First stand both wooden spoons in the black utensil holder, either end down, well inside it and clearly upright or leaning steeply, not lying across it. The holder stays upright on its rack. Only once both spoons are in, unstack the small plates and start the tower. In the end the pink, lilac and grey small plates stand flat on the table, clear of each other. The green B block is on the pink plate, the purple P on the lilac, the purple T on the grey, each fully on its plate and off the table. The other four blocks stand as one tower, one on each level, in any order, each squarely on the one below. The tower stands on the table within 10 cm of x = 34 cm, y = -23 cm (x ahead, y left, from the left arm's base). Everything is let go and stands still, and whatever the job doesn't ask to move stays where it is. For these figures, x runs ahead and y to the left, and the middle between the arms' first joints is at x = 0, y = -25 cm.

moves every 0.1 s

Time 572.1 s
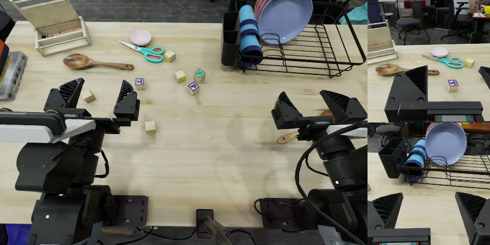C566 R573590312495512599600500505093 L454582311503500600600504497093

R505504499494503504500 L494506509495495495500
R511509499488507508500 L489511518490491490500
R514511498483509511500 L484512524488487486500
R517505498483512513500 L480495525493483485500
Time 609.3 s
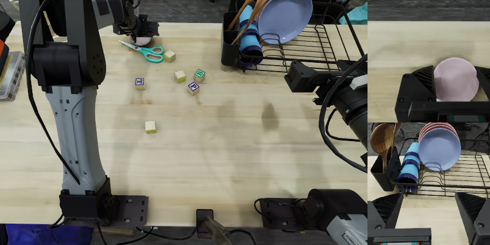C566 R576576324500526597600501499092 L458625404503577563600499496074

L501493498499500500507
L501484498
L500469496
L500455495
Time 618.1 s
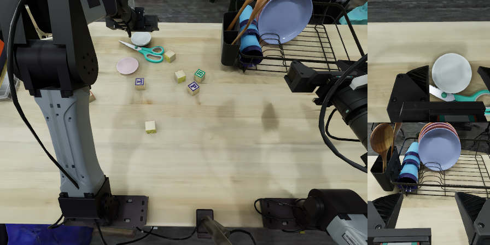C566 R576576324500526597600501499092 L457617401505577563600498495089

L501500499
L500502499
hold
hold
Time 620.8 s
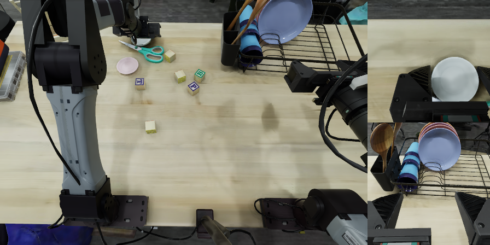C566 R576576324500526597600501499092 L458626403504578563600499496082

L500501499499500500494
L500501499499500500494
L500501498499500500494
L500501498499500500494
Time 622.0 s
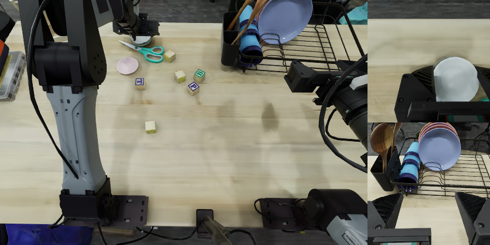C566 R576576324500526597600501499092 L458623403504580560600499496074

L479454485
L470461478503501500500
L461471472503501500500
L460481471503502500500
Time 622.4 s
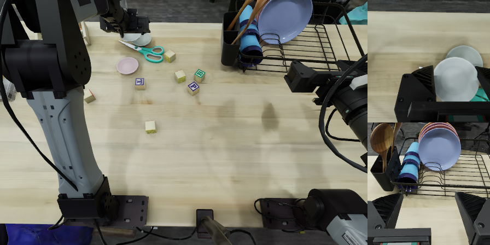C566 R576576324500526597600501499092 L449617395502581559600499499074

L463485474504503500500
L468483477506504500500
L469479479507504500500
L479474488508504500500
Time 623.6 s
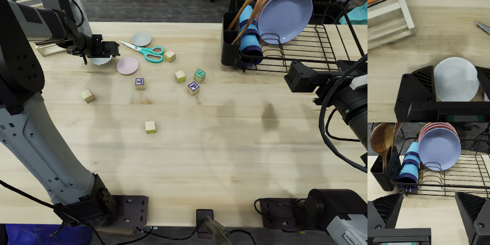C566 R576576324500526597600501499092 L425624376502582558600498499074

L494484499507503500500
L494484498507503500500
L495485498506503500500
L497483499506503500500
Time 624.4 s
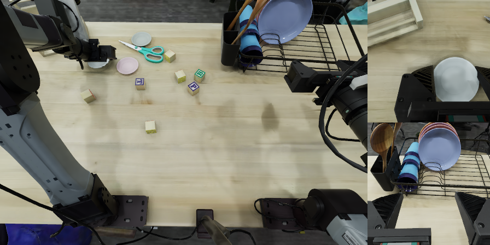C566 R576576324500526597600501499092 L422627375503581558600498498074

L500481501506503501500
L500480502506503501500
L500481501506503500500
L500481501506503500500
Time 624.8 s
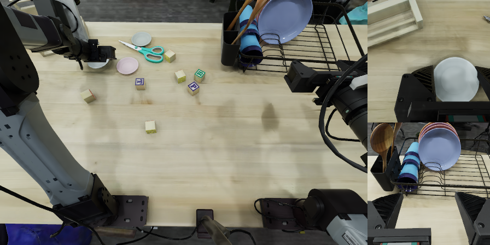C566 R576576324500526597600501499092 L422626374503580559600498497074

L500482502505502500500
L500487503504501500500
L501495502
L501502499
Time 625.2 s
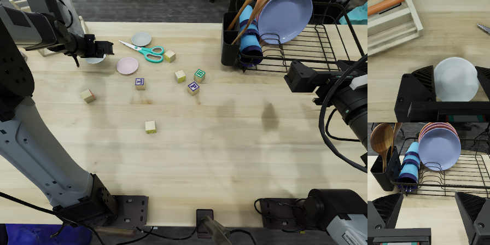C566 R576576324500526597600501499092 L421621375504577563600499496074

L501505498
L501505498
L500503499
L500503499
L500503499
L500503499
L500503499
L500503499
L500503499
L500509499
L500514499
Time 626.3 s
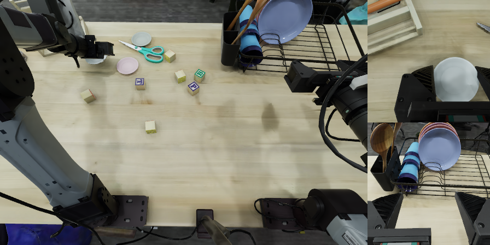C566 R576576324500526597600501499092 L422621375504578563600498496074

L500518499
L499519501
L499519502
L499519501
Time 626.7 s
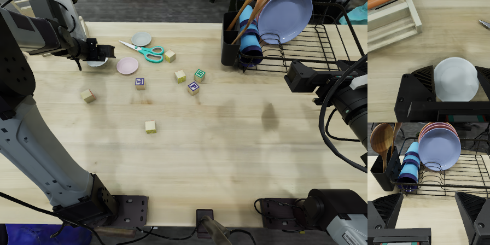C566 R576576324500526597600501499092 L422624375504577563600498496074

L499516500
L499514501
L499512501
L499511501
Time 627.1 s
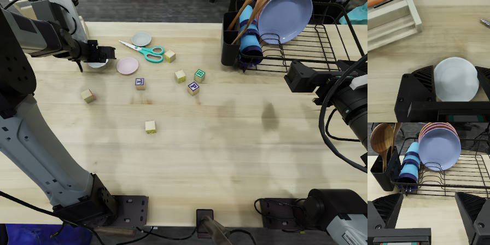C566 R576576324500526597600501499092 L422625375504577564600499496074

L500511500
L500511500
L500510499498500500515
L500506499499500500515
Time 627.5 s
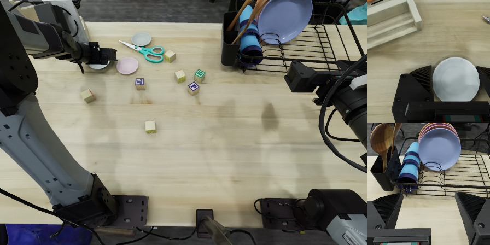C566 R576576324500526597600501499092 L422628375504578563600498496084

L500502500500500500510
hold
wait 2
L500492499
L500482499
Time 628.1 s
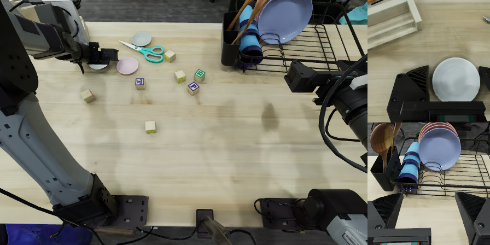C566 R576576324500526597600501499092 L422628375504578563600498496089

L501467499
L503451499
L513446497500502501500
L522445498502504502500
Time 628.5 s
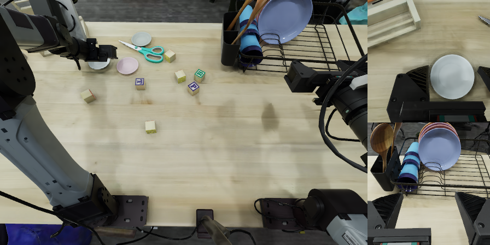C566 R576576324500526597600501499092 L423622373505579561600497495089

L534456494502506502495
L543471491501507501495
L546482487500507501500
L545488483499507500495
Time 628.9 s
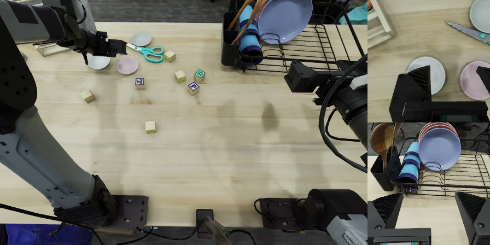C566 R576576324500526597600501499092 L434616372509579561599498487085

L543487484500506501495
L542483486501506501500
L528480492502504501500
L529479493503504501495
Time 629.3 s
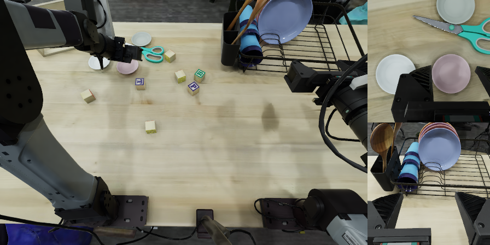C566 R576576324500526597600501499092 L449617367514580558598498479080

L532482491502504501495
L538483488502505501500
L531483492502504501500
L531482492503504501500
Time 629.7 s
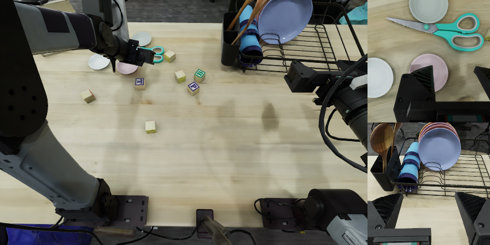C566 R576576324500526597600501499092 L460617364518581556596498472076

L532482491503504501500
L537483489502505500500
L530482493503504500500
L531482493503504500495
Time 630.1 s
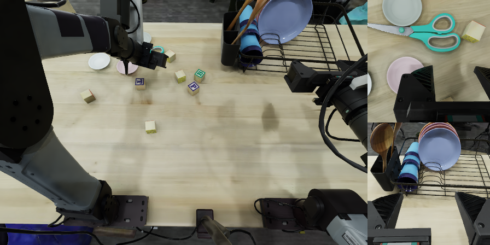C566 R576576324500526597600501499092 L472616361522581554594498465075

L532483491503504500495
L538483489503505500494
L531482492503504500500
L530482492503504500494
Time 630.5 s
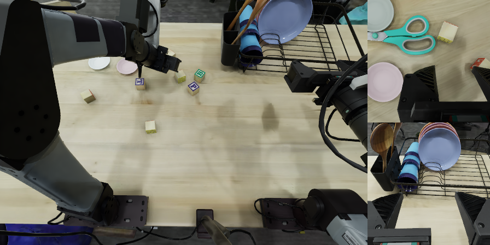C566 R576576324500526597600501499092 L482617358525582552591498459068

L532482492503504500495
L537482491503505500500
L530482493503504500500
L531483493503504500500
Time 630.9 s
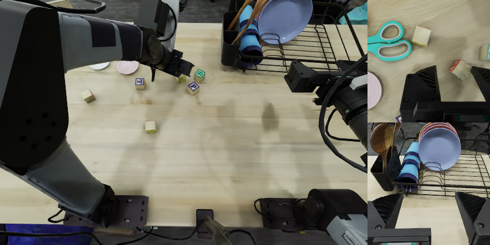C566 R576576324500526597600501499092 L494617354529582549588498452064

L530483494502504499500
L531484495502504500500
L531484496502504500500
L526487498502504500500
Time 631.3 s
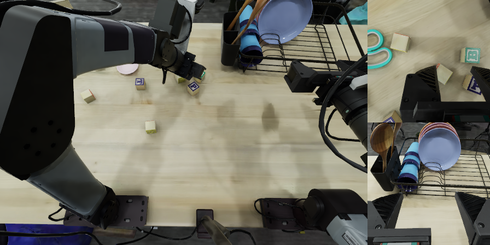C566 R576576324500526597600501499092 L504615351532581548585498447064

L519491499
L515495499501502501500
L513496500
L512494502501502500500
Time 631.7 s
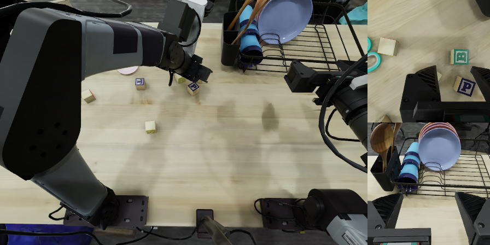C566 R576576324500526597600501499092 L508616349533582547583498445064

L511492503
L512492504502501500500
L511491504
L511491504
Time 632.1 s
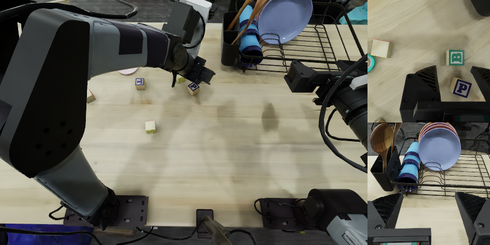C566 R576576324500526597600501499092 L510617348534582545582498443064

L509490505502501500500
L507490506
L506489506
L505490505
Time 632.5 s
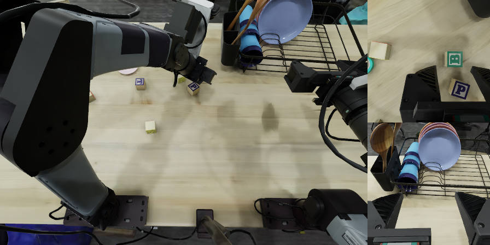C566 R576576324500526597600501499092 L511617349534582545582498443064

L505490505
L505490505
L505490505
L503492503
L500497500
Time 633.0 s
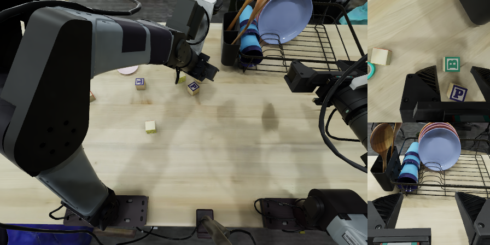C566 R576576324500526597600501499092 L513615350535581547582498442064

L498500498
L498501498
hold
hold
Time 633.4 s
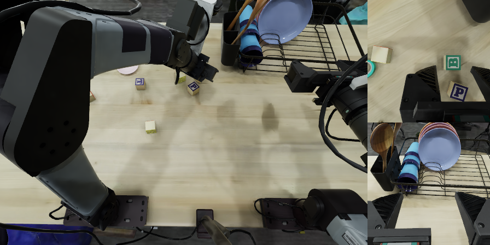C566 R576576324500526597600501499092 L512615350534582547582499443064

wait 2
L503505501500500499494
L505512502500499499494
L507521503501499499489
L508528505501499499492
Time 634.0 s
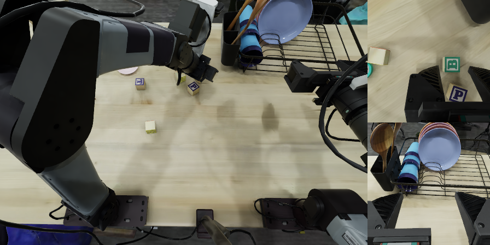C566 R576576324500526597600501499092 L514618350534582547582498443053

L505529505500499500495
L503527505
L502520505
L502515504
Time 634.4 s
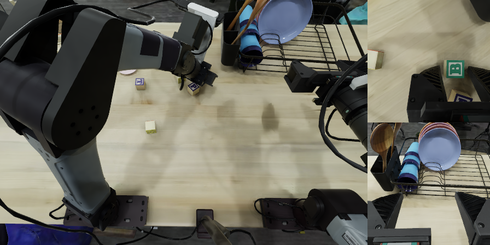C566 R576576324500526597600501499092 L515624351533582546582498443050

L502511503
L501510502
L500510500
L499510499
